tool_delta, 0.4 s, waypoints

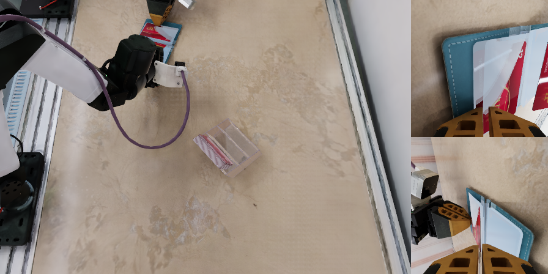R -112 701 576, 26 47 84, -16 88 -44, 0. L -124 735 714, -18 74 -65, -20 -68 -71, 0. Camera 753, 1 90 44, 100 -1 0

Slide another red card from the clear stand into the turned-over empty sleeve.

R502499505502502501500 L500500500
